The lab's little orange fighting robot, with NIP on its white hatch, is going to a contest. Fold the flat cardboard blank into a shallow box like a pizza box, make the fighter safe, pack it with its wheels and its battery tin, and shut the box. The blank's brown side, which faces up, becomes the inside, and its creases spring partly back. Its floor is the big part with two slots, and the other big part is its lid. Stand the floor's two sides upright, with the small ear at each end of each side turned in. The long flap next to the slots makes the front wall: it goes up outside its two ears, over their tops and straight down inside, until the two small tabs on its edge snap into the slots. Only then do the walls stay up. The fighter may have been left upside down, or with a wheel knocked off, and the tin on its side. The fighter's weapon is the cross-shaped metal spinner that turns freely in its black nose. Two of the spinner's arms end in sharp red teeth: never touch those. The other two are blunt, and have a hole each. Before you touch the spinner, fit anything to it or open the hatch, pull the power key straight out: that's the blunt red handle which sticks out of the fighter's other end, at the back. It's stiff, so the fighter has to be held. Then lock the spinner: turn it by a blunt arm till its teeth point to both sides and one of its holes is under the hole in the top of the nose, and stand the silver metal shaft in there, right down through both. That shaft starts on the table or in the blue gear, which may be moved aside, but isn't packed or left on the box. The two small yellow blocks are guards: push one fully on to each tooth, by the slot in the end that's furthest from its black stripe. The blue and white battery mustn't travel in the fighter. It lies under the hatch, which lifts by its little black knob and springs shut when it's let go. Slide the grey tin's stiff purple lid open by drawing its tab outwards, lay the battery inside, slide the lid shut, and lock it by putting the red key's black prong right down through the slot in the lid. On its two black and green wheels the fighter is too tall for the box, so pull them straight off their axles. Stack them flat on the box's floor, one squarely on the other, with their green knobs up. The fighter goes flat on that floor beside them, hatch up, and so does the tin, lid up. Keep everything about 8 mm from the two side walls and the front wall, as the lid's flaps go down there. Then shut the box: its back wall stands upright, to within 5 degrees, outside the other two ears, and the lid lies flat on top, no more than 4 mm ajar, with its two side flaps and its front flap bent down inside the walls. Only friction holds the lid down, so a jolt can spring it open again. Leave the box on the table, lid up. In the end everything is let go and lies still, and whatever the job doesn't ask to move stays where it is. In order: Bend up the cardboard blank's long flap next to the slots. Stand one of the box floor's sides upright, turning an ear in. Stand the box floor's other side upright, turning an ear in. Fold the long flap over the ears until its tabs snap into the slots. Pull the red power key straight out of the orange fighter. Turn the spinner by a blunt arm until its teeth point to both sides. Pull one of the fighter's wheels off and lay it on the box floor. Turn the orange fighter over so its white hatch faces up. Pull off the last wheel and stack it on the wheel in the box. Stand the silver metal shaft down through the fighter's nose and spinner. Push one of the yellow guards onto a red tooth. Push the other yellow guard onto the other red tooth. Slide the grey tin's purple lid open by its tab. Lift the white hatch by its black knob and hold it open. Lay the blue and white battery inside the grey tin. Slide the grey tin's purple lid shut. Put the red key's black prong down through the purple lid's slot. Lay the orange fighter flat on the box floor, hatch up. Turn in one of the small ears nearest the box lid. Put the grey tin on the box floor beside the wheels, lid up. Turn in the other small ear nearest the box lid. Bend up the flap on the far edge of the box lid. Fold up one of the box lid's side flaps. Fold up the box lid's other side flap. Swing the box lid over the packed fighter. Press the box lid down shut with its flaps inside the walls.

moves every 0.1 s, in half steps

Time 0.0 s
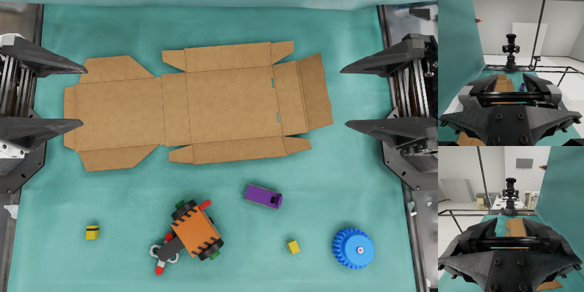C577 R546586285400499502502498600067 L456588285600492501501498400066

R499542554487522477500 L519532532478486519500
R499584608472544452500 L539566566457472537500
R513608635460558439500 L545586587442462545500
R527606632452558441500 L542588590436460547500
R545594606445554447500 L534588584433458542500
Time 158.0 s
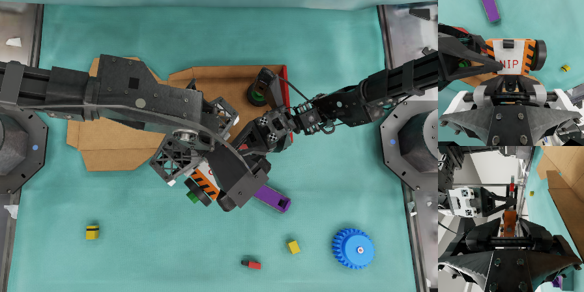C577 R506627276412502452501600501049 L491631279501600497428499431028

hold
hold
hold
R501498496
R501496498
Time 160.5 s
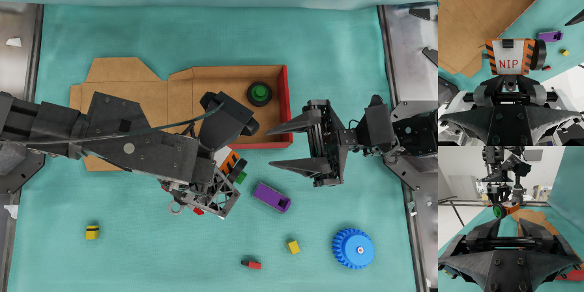C577 R529624276400500494494499600048 L492628261503600500581497442028

R487514504 L546506487502408501490
R493514504 L548506495502408501490
R497514503 L550506500502408501490
R497512503 L534506503502444501490
R497512505 L518508505503478503490
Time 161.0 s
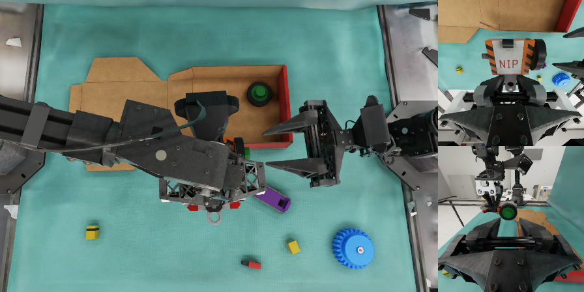C577 R527625276400501494494499600048 L502628260502600501600498507028

R497510503 L508508506503494503490
R496506501 L506508507
R499504502 L506510507
L506510507
L506506507
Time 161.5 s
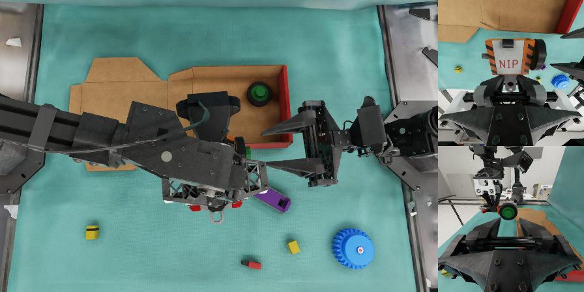C577 R527626276400502495495499600048 L503628260501600502600499508028

L503504503
L501502502
L501502502
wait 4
R489502497501498502500
R477504494499498502500
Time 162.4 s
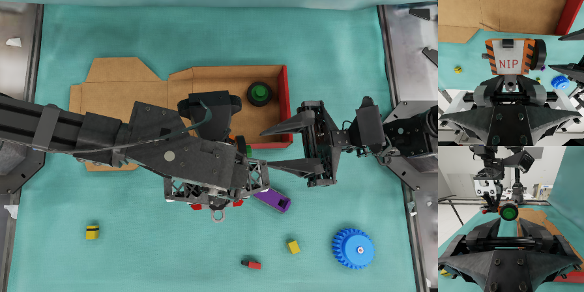C577 R526627276400502494494499600048 L503629261501600503600499509028

R473502491499496504500
R477500494
R481498497
R483498499
R485500498
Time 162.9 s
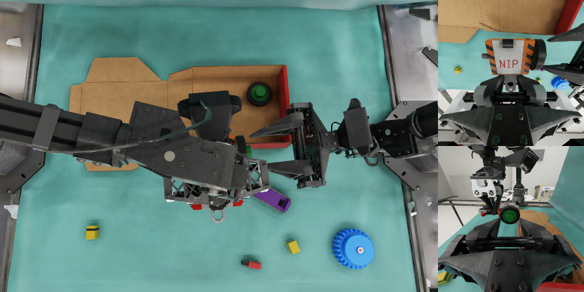C577 R521627275400500493493499600048 L503629261501600503600499509028

R484500496
R482500497
R484500496
R489498497
R495498497
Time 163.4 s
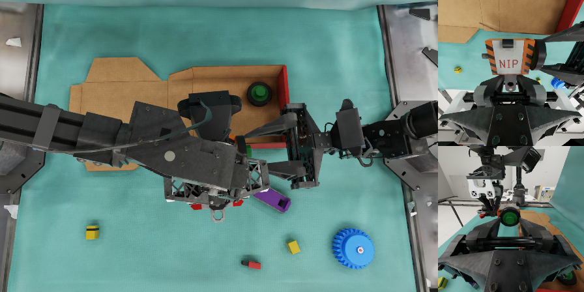C577 R519627275400500493493499600048 L503629261501600503600499509028

hold
hold
R498500499498500501460
R498500499498500501460
R499500498500500500465
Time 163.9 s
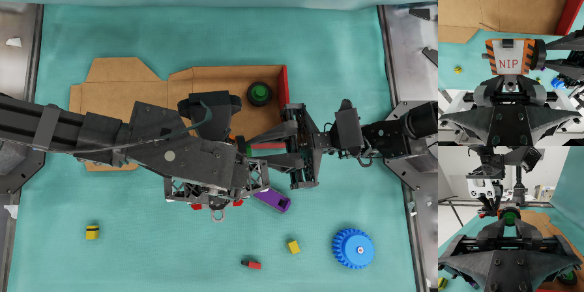C577 R519627275400500493493499600022 L503629261501600503600499509028

R499496498501500502479
R499496498501500502479
R498498501501500502479
hold
hold
hold
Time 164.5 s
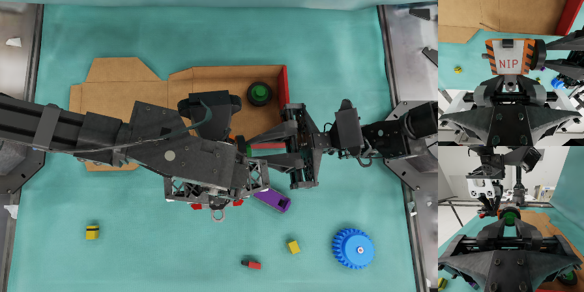C577 R519627275400500493493499600022 L503629261501600503600499509028

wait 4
R509498502
R519498503
R530500504
R538500502
R548500509500502494490 L497498497
R556500515502502491490 L496500499
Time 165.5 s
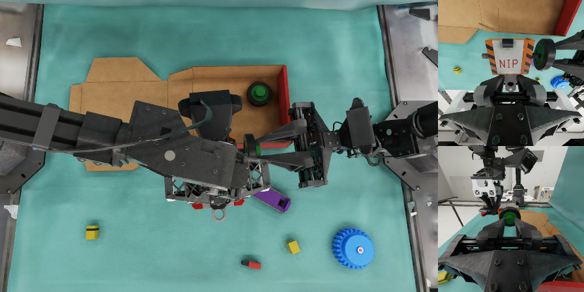C577 R523627276400499493493499600022 L504629261501600503600498509028

R544506529509506473490
R528514542513510457490
R517518551516514446490
R515520552515514444490
R510518551513512444490 L495510497500538500490
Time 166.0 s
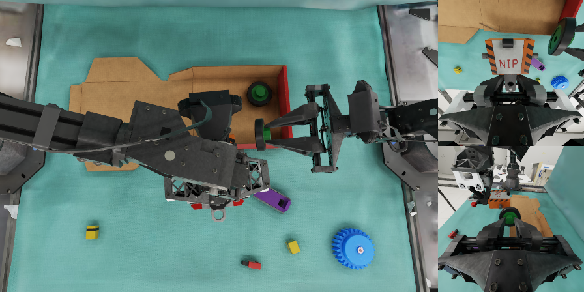C577 R527627284405531501499491600022 L503629261501600503600499506028

R506514552509510445490 L493518496500574500490
R506514552509510445490 L492524494499596498490
R505514553509510445490 L492524492499600498490
R506514552508510446490 L491522490499602498490
R506514550506508446490 L490522488499602498490
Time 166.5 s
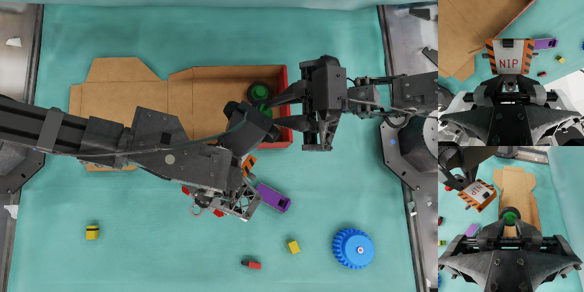C577 R527629293422562510500484599022 L500634260502600501583499444028

R506514550499508446490 L490522488499602498490
R505518548495510445490 L492522488499600498490
R505520548495510445490 L492522488499600498490
R505520548495508445490 L492522488499602498490
R508520550493506446490 L493524490499602498490
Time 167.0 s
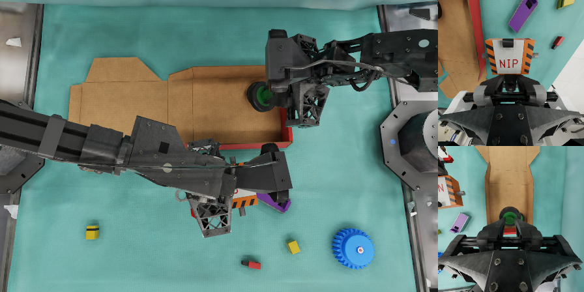C577 R527632304453587513499485599022 L497639259502600499516498401028

R508520550491504446490 L493526490499602498490
R507520548489504447490 L492526488499602498490
R507518546487506447490 L490528488499600498490
R507520540486504452490 L492528488499600498490
R508524535486504456490 L492528488500600500490
